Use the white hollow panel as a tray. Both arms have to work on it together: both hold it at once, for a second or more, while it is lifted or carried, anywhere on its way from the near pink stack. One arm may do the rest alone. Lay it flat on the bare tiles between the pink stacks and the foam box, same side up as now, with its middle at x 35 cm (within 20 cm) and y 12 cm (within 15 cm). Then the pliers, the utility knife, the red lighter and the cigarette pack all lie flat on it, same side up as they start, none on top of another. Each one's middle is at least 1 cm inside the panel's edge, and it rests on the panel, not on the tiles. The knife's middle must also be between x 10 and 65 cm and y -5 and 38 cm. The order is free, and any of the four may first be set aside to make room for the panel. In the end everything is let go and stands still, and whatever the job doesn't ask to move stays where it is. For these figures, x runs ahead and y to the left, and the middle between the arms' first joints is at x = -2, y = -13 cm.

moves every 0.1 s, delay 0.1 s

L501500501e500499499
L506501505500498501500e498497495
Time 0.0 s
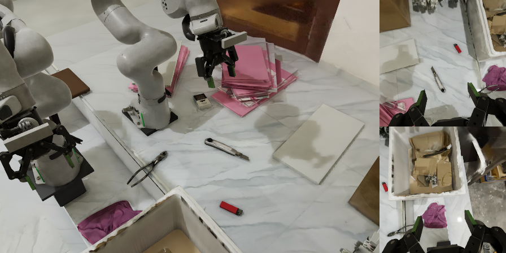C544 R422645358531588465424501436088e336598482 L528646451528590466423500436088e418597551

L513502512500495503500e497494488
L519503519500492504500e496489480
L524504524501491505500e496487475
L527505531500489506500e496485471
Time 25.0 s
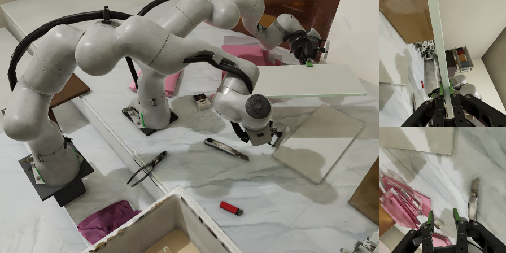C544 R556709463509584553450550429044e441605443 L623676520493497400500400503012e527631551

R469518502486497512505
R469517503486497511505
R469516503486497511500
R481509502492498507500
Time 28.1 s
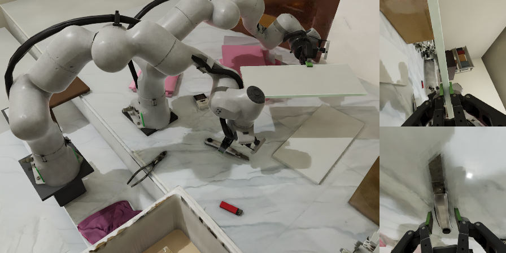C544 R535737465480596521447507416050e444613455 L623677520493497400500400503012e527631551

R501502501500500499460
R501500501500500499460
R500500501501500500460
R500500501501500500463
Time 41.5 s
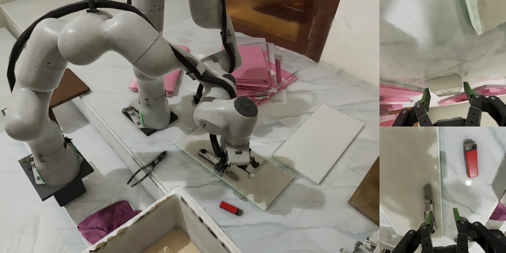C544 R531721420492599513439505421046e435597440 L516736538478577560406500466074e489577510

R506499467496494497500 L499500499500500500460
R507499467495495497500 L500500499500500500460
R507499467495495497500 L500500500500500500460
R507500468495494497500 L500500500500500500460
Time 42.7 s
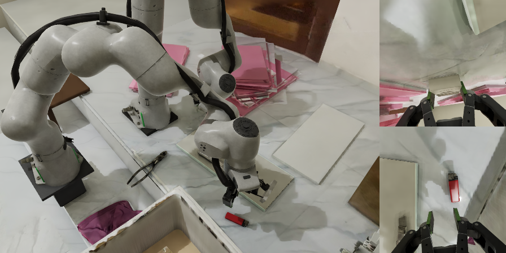C544 R536727396499600501451500413046e439602434 L516736537478577560406500466056e489576510

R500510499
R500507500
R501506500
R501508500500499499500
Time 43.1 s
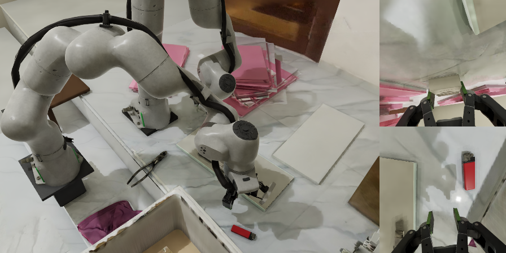C544 R536730396499600500451500413046e441604434 L516736537478577560406500466056e489576510

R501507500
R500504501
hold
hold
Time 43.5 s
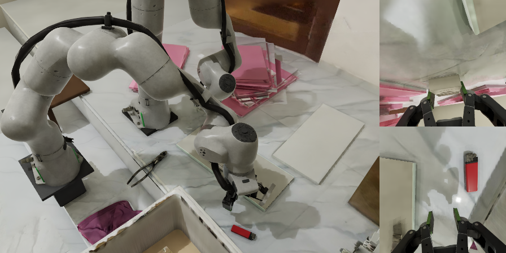C544 R536732396500600500451500413046e441605433 L516736537478577560406500466056e486576509

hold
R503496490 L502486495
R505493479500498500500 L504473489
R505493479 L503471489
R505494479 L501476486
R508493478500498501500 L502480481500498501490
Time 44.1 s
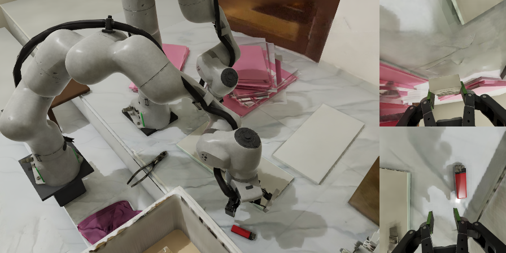C544 R538729389500600500453500412046e442606430 L517727533478577560406500466056e475573507

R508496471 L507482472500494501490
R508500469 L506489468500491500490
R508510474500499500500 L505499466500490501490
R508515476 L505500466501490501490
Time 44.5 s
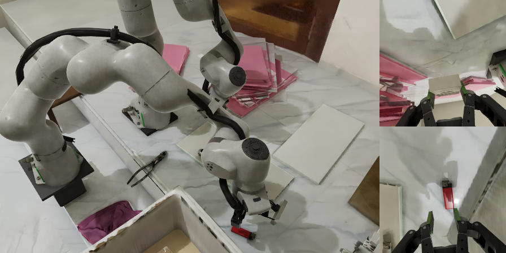C544 R541729376500600500454500411046e444611425 L520722521472577557410500456056e473573504

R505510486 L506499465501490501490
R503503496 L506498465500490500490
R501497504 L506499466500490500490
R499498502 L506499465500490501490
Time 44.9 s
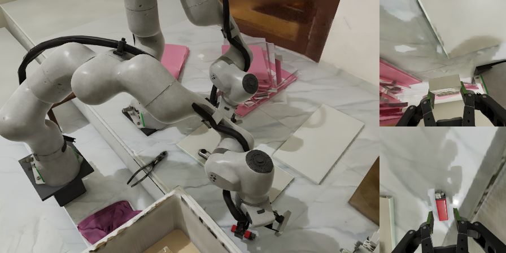C544 R543732373500600500455500411046e446615422 L522721507464577553418500443056e480574502

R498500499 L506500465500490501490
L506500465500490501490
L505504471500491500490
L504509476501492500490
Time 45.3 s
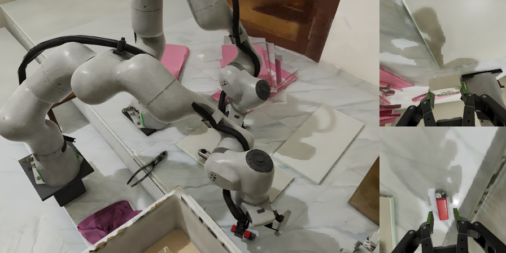C544 R542732373500600500455500411046e446615422 L524721493457577547427500432056e487576499

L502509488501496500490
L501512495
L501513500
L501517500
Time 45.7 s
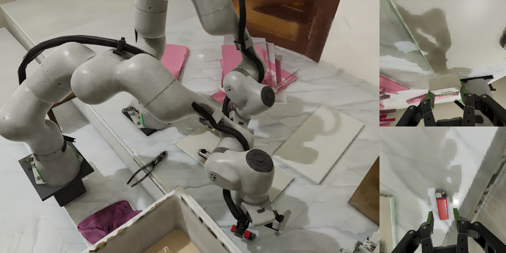C544 R542732373500600500455500411046e446615422 L524725490455577546429500430056e492579498

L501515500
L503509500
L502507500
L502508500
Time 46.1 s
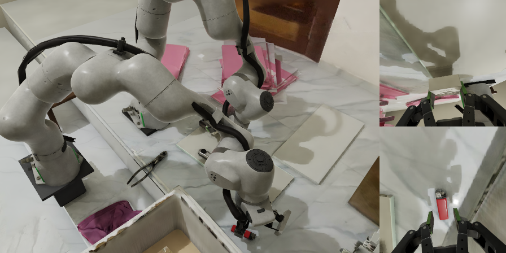C544 R542732373500600500455500411046e446615422 L524729490455577546429500430056e496581497

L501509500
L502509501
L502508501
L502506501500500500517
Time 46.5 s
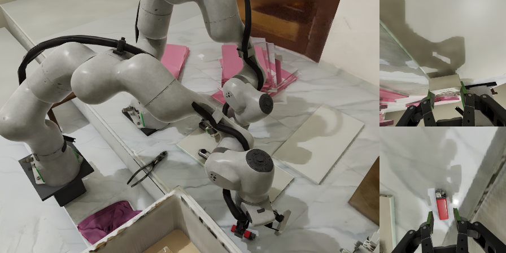C544 R542732373500600500455500411046e446615422 L524732490455577546429500430056e498582497

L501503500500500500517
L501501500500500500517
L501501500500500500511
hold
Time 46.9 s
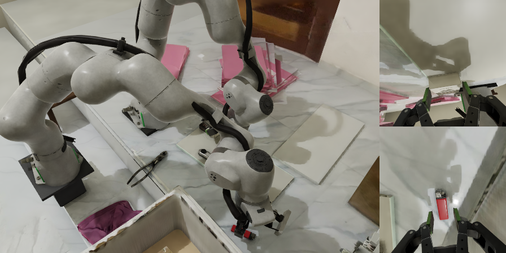C544 R542732373500600500455500411046e446615422 L524733490454576546429500429073e499582497

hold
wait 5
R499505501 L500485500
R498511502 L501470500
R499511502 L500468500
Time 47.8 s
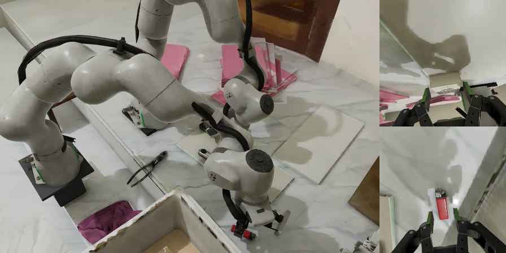C544 R542733373499600500455500411046e446615422 L525730490454576546429500430073e498581497

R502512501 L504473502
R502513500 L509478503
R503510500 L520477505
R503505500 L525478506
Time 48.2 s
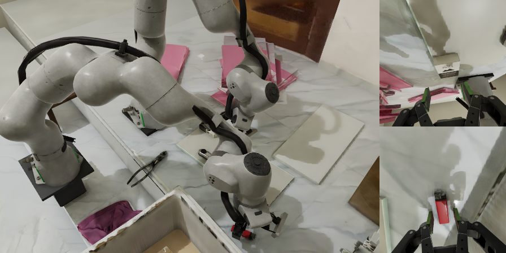C544 R541738373499600500455499411046e447616422 L529719491455577546429500430073e490578499

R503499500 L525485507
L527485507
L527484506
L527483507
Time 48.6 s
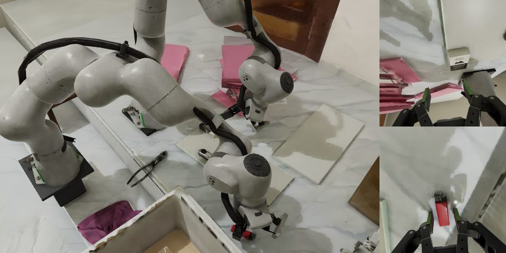C544 R541738373499600500455499411046e447617422 L541711493455577545429500430073e491578500

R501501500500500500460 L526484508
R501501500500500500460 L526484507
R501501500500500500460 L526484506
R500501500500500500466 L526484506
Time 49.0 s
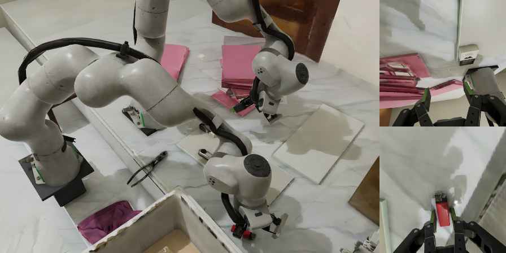C544 R542738373499600500455500411025e447617422 L553705496455577545429500430073e495579501

R500500500500500500475 L527484507
R500500500500500500478 L527484507
R500500500500500500478 L515490504
R500500500500500500478 L513492503
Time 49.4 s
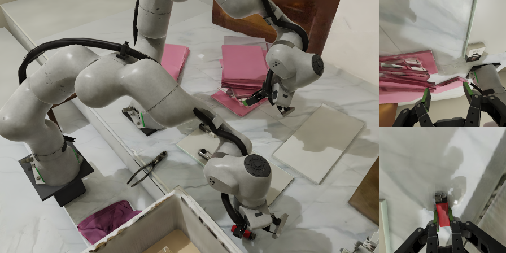C544 R542738373499600500455500411023e448617422 L563699499454577545429500429073e499581501

L513491503
L518488504
L509493503
L506496502
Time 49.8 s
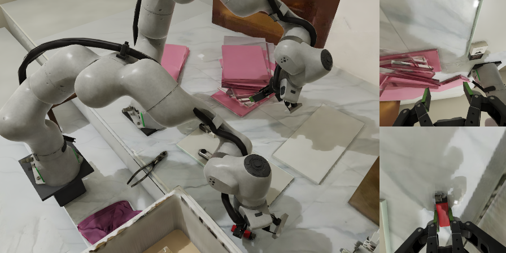C544 R542738373499600500455500411023e448617422 L568696500455577545429500429073e501583501

L506496502
L509494502
L507495502
L506495501
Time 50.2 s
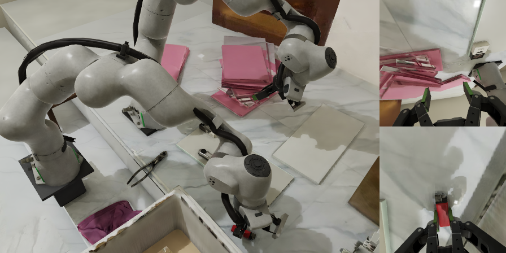C544 R542738373499600500455500411023e448617422 L571695501455577546429500429073e502583502

L505495502
L506495502
L505497502
L502498500
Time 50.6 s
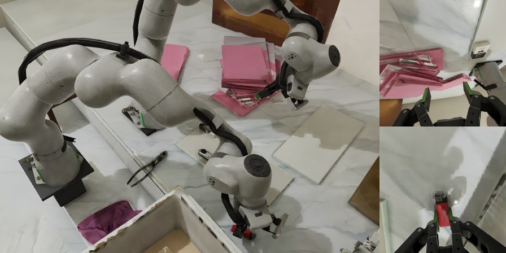C544 R542738373499600500455500411023e448617422 L573693501455577545429500429073e503584502

hold
hold
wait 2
R500483500
R500466500
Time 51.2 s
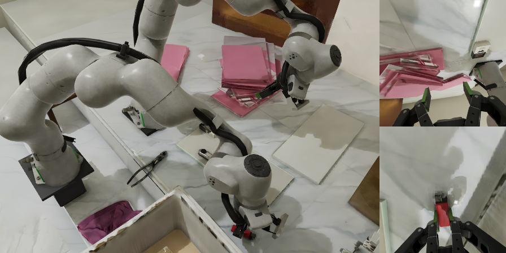C544 R542737373500600500455500411023e447615422 L573693501454576546429500430073e504584502

R500457503
R500464506
R505483515499504501490
R509492522499507501490
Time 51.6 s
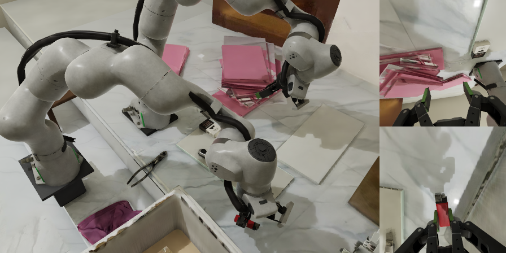C544 R543723376500600501453501412023e444610424 L573693501454576546429500430073e504584502

R512497527499508500490
R514499527499508500490
R514501527499507500490
R515501528500507501490
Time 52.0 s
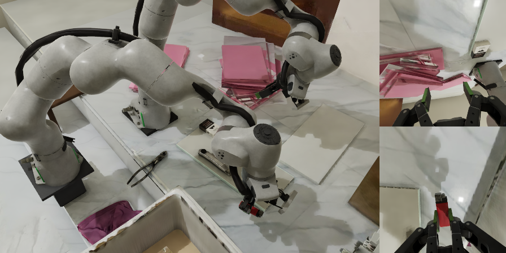C544 R549722388500600500443500418023e445611428 L573693501454576546429500430073e504584502

R514500529500508501490
R515500528500508500490
R515501529499508500490
R515501529499507500490
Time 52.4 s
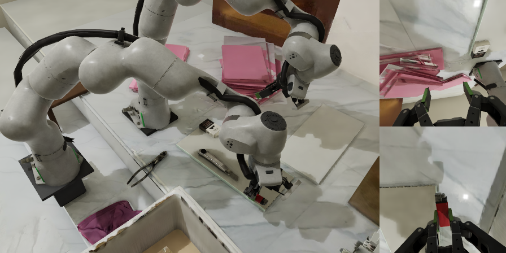C544 R555722401500600500434500425023e447614432 L573693501454576546429500429073e504584502

R513506524500506500490
R509511517500505500490
R504509507500503501490
R503510503
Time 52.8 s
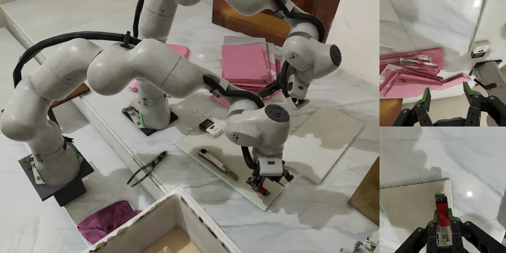C544 R559726408499600500429500430023e449618435 L573693501454576546429500429073e504584502

R501511500
R500515499
R502513500
R501506501
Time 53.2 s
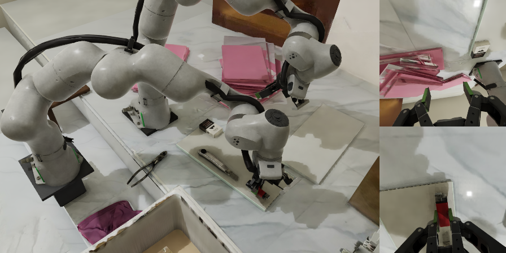C544 R559731408499600500429499430023e451621435 L573693501454576546429500429073e504584502

R501505501
R501506500
R501508500
R501508500
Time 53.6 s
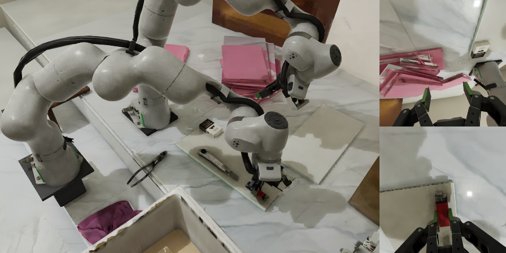C544 R559733409499600500429499430023e451623435 L573693501454576546429500429073e504584502

R501505500
R501503500500500499517
R501501500500500499517
R500500500500500500517
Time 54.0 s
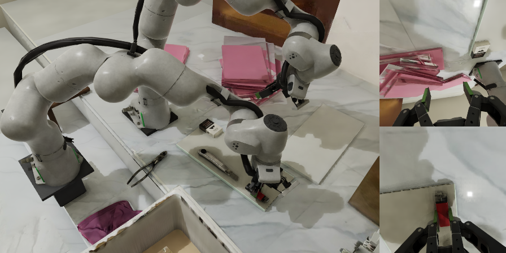C544 R559735409499600500429500430030e452624435 L573693501454576546429500429073e504584502

R500500500500500500509
hold
hold
hold
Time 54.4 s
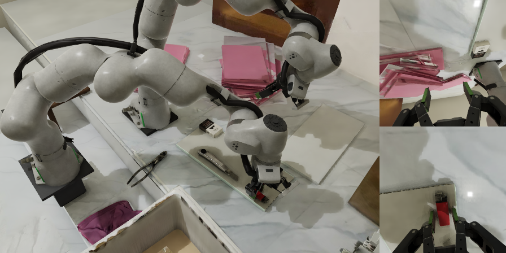C544 R559735409499600500429500430040e451622435 L573693501454576546429500429073e504584502

R500481500
R499462500
R489460503500496500500
R479474504499492499500
R471496507499489498500
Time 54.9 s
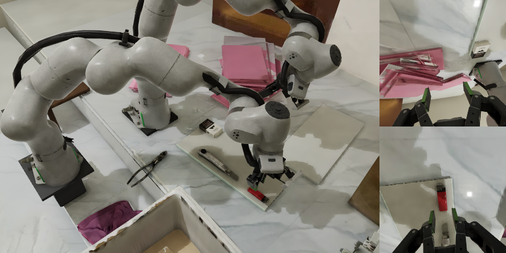C544 R556722410500600501433501426040e446613435 L573693501454576546429500429073e504584502

R468500508499487497500
R465500509500486497504
R465500508500486496500
R465501508500486497505
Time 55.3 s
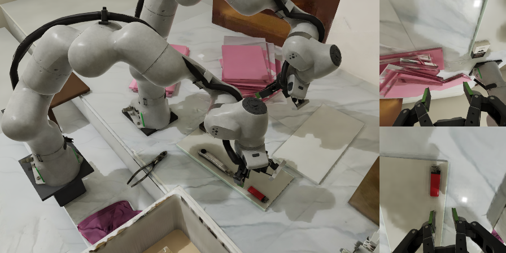C544 R543722413504600501450503414044e438601437 L573693501454576546429500429073e504584502

R465500508499486497500
R466500509500485497500
R466500509500485496500
R466500508500486496500
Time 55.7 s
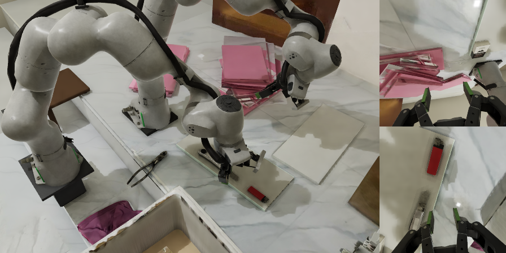C544 R531722416507600502467504406045e429592436 L573693501454576546429500429073e504584502

R466500508500486497500
R466499509500486497505
R467499508500486497505
R466500509500486496505
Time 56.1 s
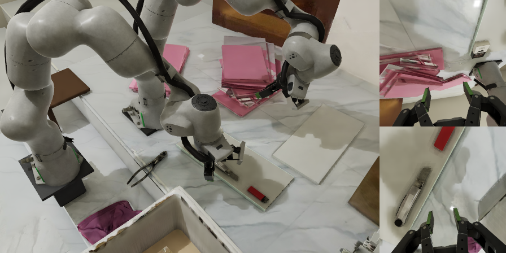C544 R516722420511599504491505401051e419584435 L573693501454576546429500429073e504584502

R466500509501486497500
R466500509501486497500
R466499508500486497500
R467500509500486496500
